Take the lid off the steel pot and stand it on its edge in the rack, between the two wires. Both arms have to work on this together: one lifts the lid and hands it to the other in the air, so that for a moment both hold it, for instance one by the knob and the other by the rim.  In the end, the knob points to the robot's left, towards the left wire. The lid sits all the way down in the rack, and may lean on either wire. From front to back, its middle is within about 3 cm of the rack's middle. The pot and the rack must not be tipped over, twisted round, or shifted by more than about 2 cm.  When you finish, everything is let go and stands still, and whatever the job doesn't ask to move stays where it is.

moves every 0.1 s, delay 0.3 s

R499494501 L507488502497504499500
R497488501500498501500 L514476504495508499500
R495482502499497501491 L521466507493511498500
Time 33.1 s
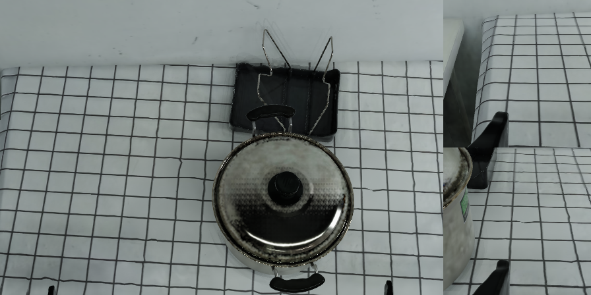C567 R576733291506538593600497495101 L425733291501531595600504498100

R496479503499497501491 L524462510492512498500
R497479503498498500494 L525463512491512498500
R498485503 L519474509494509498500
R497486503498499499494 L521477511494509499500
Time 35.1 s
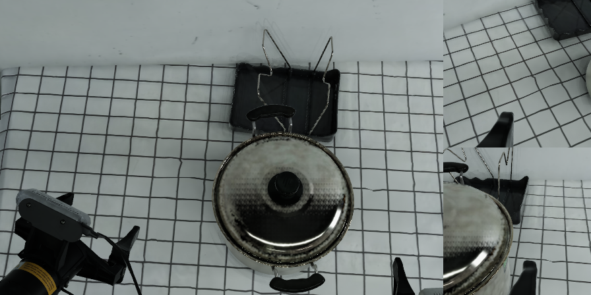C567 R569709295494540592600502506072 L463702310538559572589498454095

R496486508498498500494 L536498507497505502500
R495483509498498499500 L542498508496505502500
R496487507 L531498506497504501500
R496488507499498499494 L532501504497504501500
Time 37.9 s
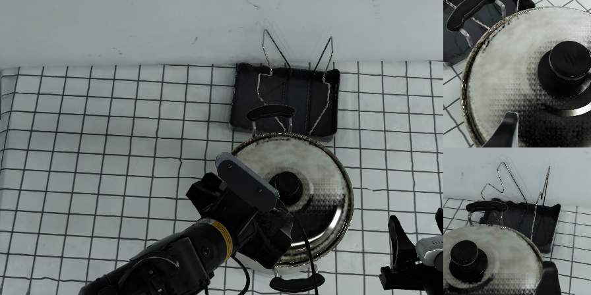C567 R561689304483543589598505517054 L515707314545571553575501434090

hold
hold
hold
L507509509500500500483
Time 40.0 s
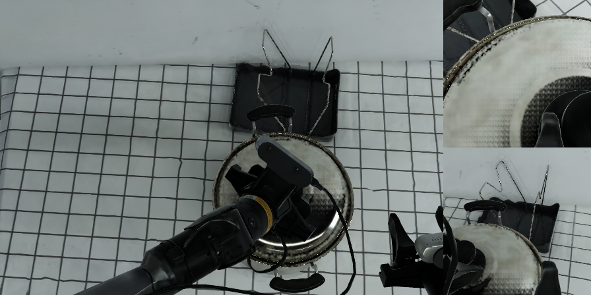C567 R561689305483544588599504517054 L527725327544573552576501435052

L500497504
L500497504
L500497504
L500498503
L500498502
hold
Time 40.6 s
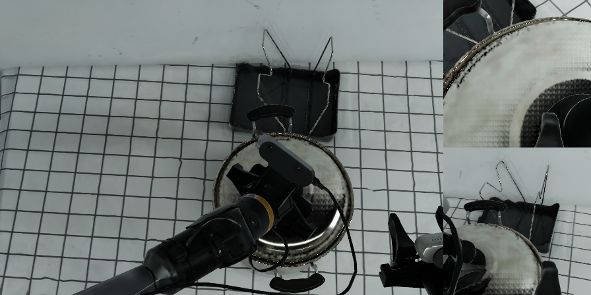C567 R561689305483544588599504517054 L528725327544573552576501435052

hold
hold
L500500500500500500460
L500500500500500500460
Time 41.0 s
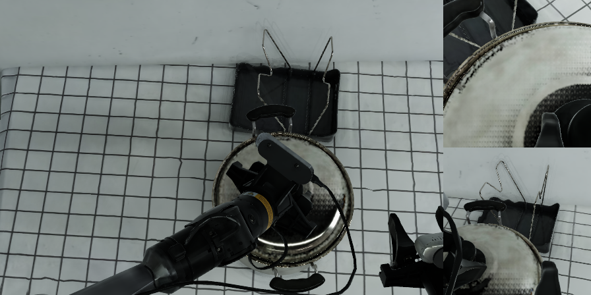C567 R561689305483544588599504517054 L528725328545572553576501435052

L500500499500500500462
L501500498500501500464
L501500498500501500464
L501500498500501500464
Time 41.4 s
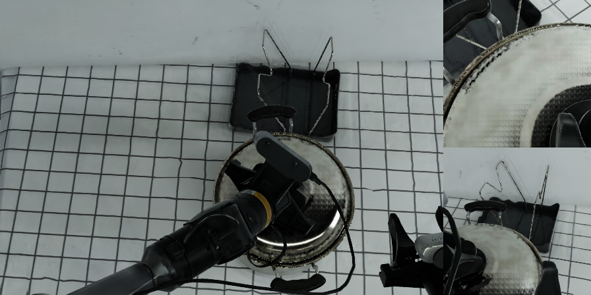C567 R561689305483544588599504517054 L527725329544572553576501435036

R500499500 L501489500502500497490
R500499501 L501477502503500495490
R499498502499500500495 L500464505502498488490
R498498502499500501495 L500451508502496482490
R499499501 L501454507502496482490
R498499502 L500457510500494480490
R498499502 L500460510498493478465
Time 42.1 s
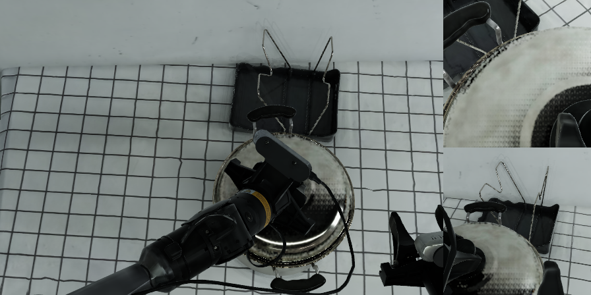C567 R561689305483544588599504516051 L527721329547570554576499435036

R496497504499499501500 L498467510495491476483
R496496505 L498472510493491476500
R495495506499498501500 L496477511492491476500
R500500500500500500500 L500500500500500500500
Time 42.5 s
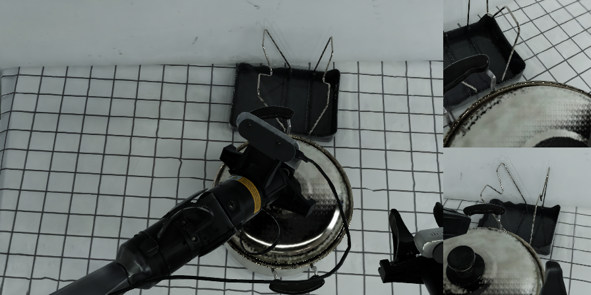C567 R561688306483544588599505516050 L528708332558558557578483439000

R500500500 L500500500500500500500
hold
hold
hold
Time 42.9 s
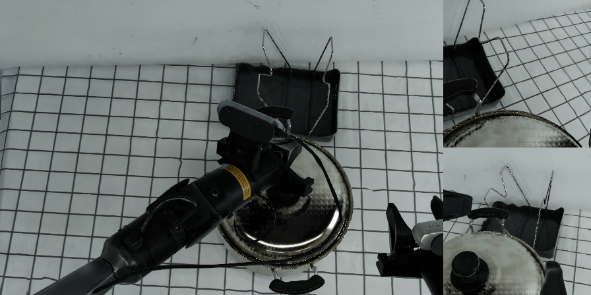C567 R560687308482544588598505517050 L528702335563550559577468445000

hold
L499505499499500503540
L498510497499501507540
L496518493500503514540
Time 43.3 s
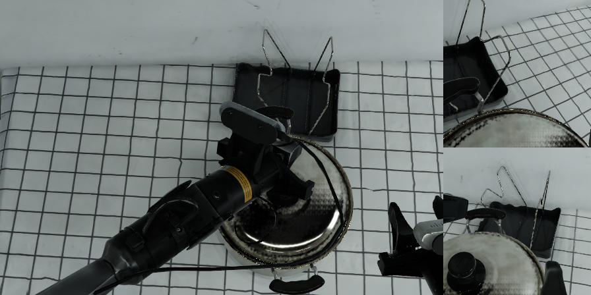C567 R560687308483544588599505516050 L528702334563550559577469444000

L496524489500505519531
L496528488501506522518
L496529488501506523507
L497529491501505519496
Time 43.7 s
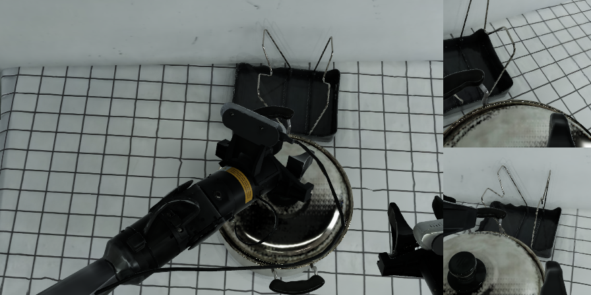C567 R560687308483544588598505517050 L527705333560555558578474444049

L497528495501504515495
L498525498501503511500
L499523498500503509500
L498521497500502508500
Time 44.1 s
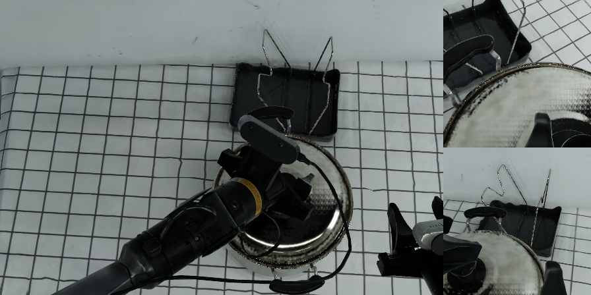C567 R560687308483544588598505517050 L527713330551566555578490439058

L498518497500502507500
L498516497500501506500
L498516498499501505500
L498517498499501504500
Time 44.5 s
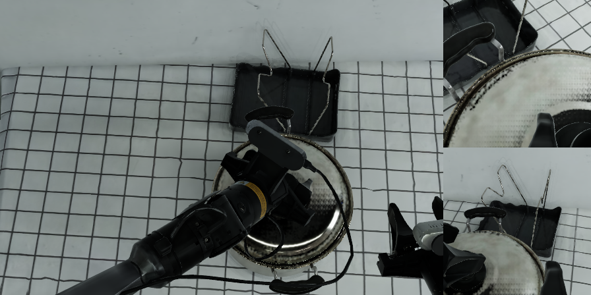C567 R560687307483544588598505517050 L527718330548569554577495437057

L498517499499501504500
L498516499500500504500
L499512499
L499508499
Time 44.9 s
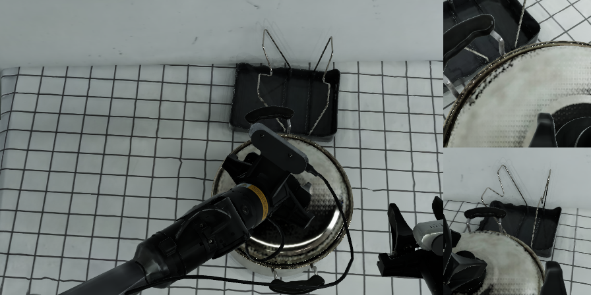C567 R560687307483544588598505517050 L527721330547571553577497436057

L499506498
L499506498
L499506498
L499506498
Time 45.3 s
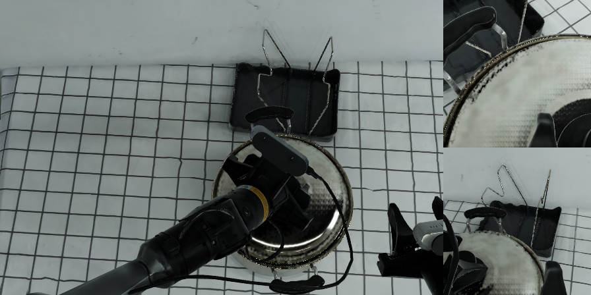C567 R560687307483544588598505517050 L526723330545571554577499436057

L500505498
L500503499
hold
hold
hold
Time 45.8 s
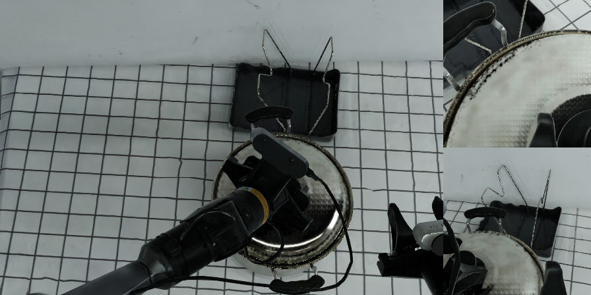C567 R560687307483544588598505517050 L526724330545572554577500436057

L500501500500500500460
L500501500499500500460
L500500500500500500460
L498500501500500500465
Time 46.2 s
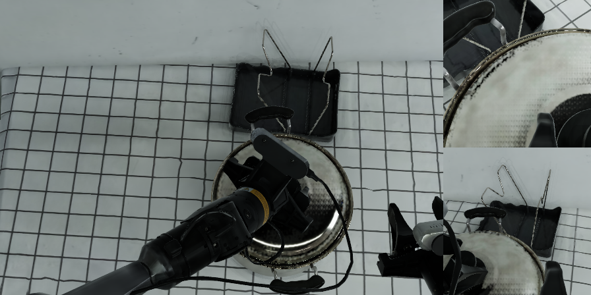C567 R560687307483544588598505517050 L526724330544572554577500436050

L498501501499500500465
L499501501499500500465
L500496500
L500492499
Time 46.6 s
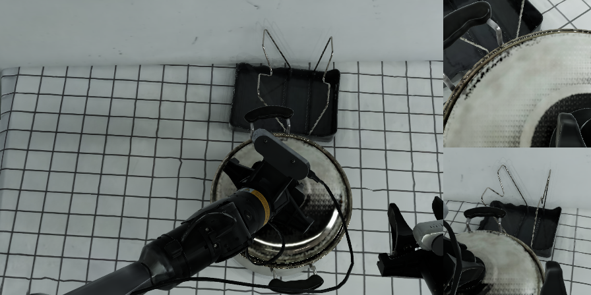C567 R560687307483544588598505517050 L527724329545572553576500436036

L500485499
L500477500
L500479501
L500482501
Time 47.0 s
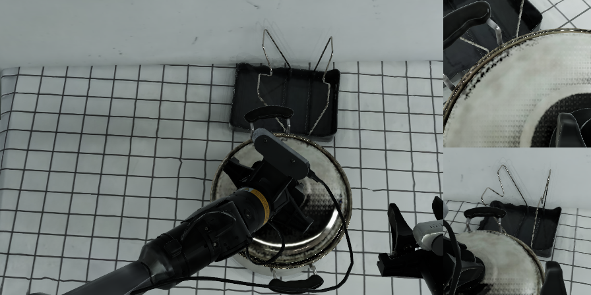C567 R560687307483544588598505517050 L527724329545572553576500435036

L501485501
L503485502503500497490
L503484502503500497490
L503484502503500497490
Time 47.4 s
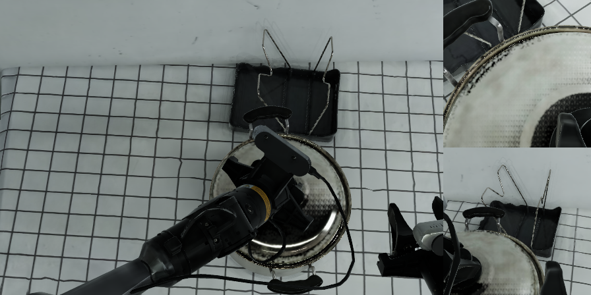C567 R560687307483544588598505517050 L526723329542575551577500436036

L503486502503500497490
L502488501502500498490
L501491500
L501494500
L501498499
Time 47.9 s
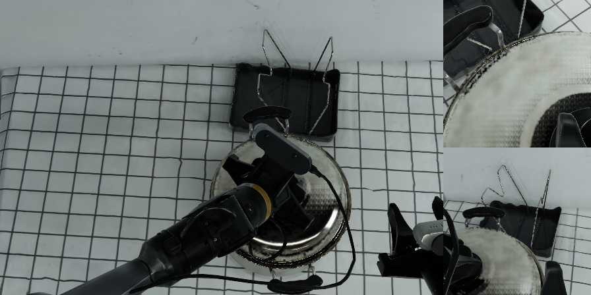C567 R560687307483544588598505517050 L526721329543574552577500436036

hold
hold
hold
hold
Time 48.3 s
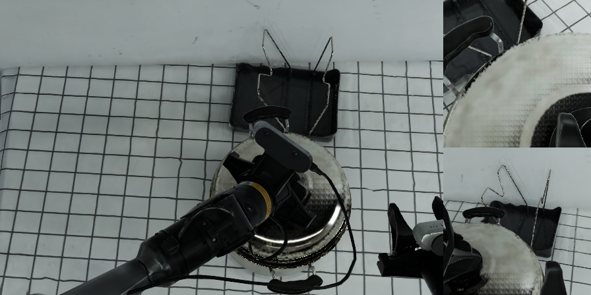C567 R560687307483544588598505517050 L527719329544572553577500436036

hold
R500500500500500500475 L500490502501500497490
R499499501500500500475 L499479504502499494490
R499499501500500501487 L499468508502497487490
R499498502 L499460512501495481490
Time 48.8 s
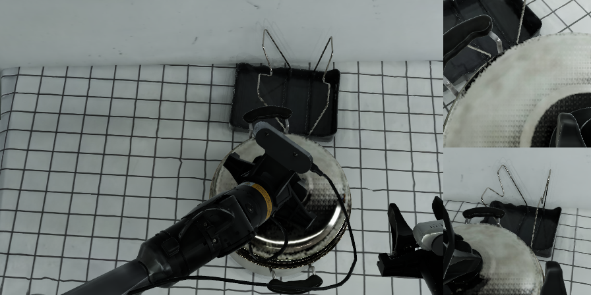C567 R560687307483544588598505517044 L527719329544572553577500436036

R498498503 L499463513498493477490
R497497504499499501500 L499470513496492476490
R496496505 L499478512494492476490
R496495507 L499483511493492476490
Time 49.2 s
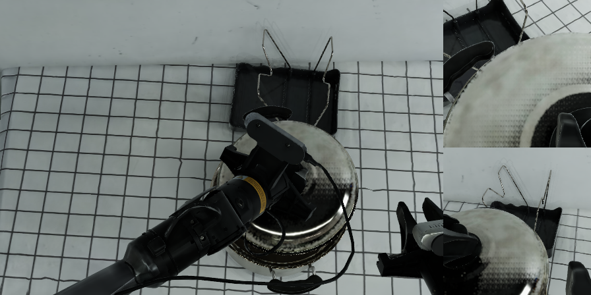C567 R560687307483544588598505517026 L527710331551566556578492438035

R494496508498499501500 L498486512493491476490
R494496508 L497486512493491476490
R493495509497499502500 L497485513494491476490
R493495510497499502500 L496485514494490476490
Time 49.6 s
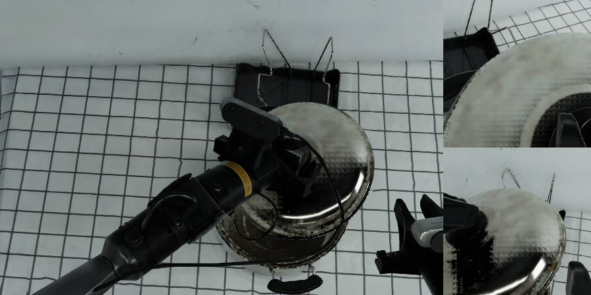C567 R559686308481544588598506518026 L527702335561555558579469446035

R491495511497499502500 L496485514493490476490
R490496511496498502500 L495486515493489476490
R489496512496498502500 L494487515493489477490
R489496512496498502500 L493488516494489476490
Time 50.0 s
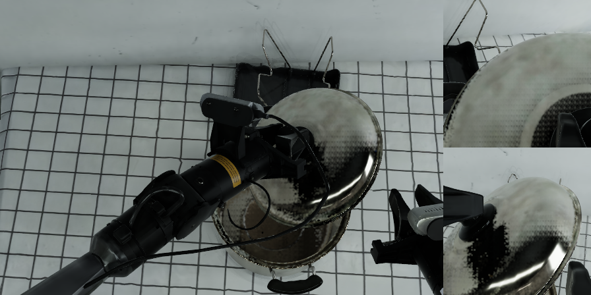C567 R557683311480544587598508519026 L526697338567543561573448457035

R488497512496498502500 L492489516494489476490
R487497512496499502500 L491490516494488476490
R487498511496499502500 L491491516493488477490
R488498511496499502500 L490493516493487477490
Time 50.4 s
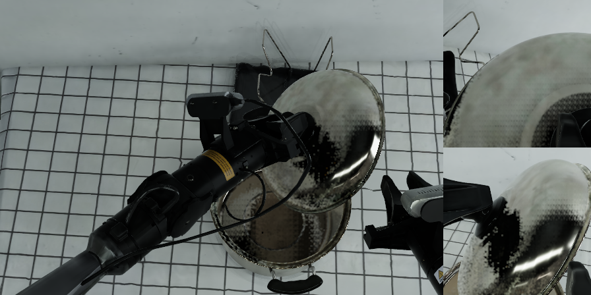C567 R554681315477545586597510520026 L525694342568532566563429469035

R489498512496499501500 L489495515493486478490
R489498512496499501500 L489499516494486479490
R492500508496499501500 L491503512496490486490
R493501507496499501500 L494506509496491488490
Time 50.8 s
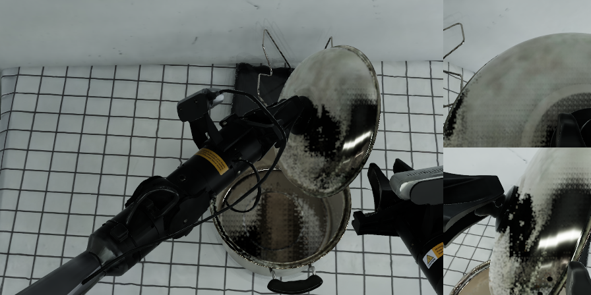C567 R550679318475546585597513522026 L524690346567520572546413481035

R493501507497499500500 L495507507496492489490
R492501507497499500500 L494507508496492488490
R493501505497499501500 L494507507496493491490
R494501506497500501500 L494507507496493492490
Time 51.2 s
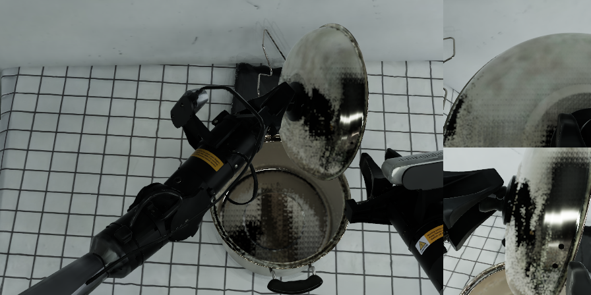C567 R547678320473547584596514523026 L521689349561513578533406489035

R494501506497500500500 L494508506497493492490
R492502506497500501500 L494508506497492492490
R495502505497500500500 L495508505498494494490
R498503504 L496508504498496497490
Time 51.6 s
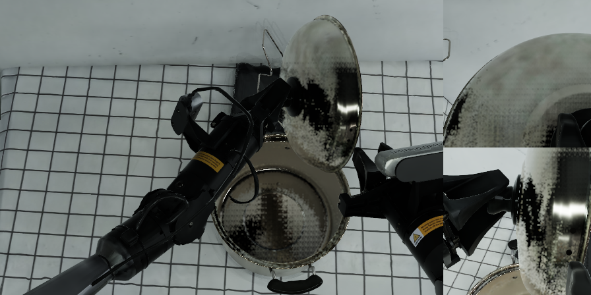C567 R545678322472548583596515524026 L520689350557509581523403495035

R499502503 L496508503499497499490
R499503502 L497508503
R500503501 L497508503
R500502501 L497508503
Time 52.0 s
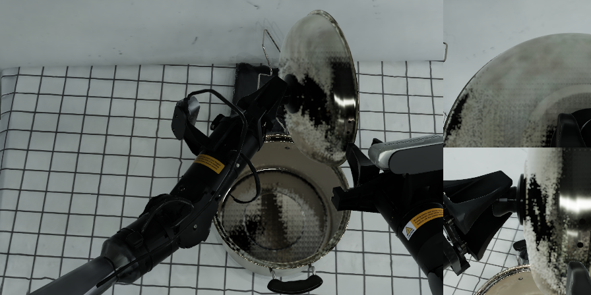C567 R543678323471549582596516524026 L519689351554507584517401497035

R500502501 L498507502
R500502501 L499504501
hold
hold
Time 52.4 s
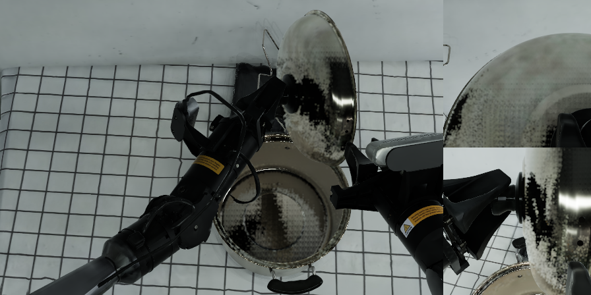C567 R543679324472551581596516523026 L519690351553507584517401498035

hold
hold
R499500507
R498500512500499500500
